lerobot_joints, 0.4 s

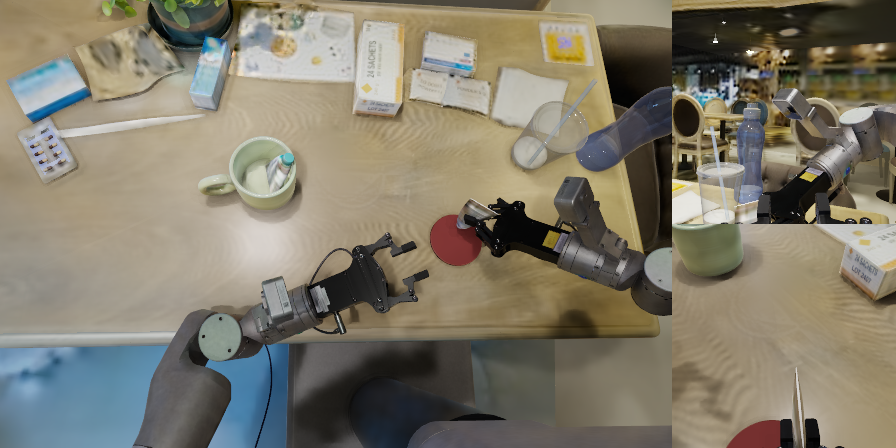R joints -17 30 -17 -111 7 19 33, 342 -69 67, 49 72 -48, 82 -57 -1, 9. L joints 24 36 19 -97 -45 -35 -58, 253 64 167, 32 -90 31, -95 -31 7, 32. Camera 154 204 707, 27 -8 -96, -3 -100 8
{"right_j1.pos": -17.2, "right_j2.pos": 29.6, "right_j3.pos": -17.1, "right_j4.pos": -111.3, "right_j5.pos": 7.3, "right_j6.pos": 18.7, "right_j7.pos": 33.4, "right_grip.pos": 13, "left_j1.pos": 24.3, "left_j2.pos": 36.4, "left_j3.pos": 18.8, "left_j4.pos": -97.2, "left_j5.pos": -44.7, "left_j6.pos": -35.3, "left_j7.pos": -58.1, "left_grip.pos": 45}

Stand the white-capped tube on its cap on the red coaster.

{"right_j1.pos": -17.7, "right_j2.pos": 28.7, "right_j3.pos": -16.9, "right_j4.pos": -110.3, "right_j5.pos": 8.1, "right_j6.pos": 18.3, "right_j7.pos": 33.2, "right_grip.pos": 0, "left_j1.pos": 24.3, "left_j2.pos": 36.4, "left_j3.pos": 18.8, "left_j4.pos": -97.1, "left_j5.pos": -44.7, "left_j6.pos": -35.3, "left_j7.pos": -58.1, "left_grip.pos": 47}
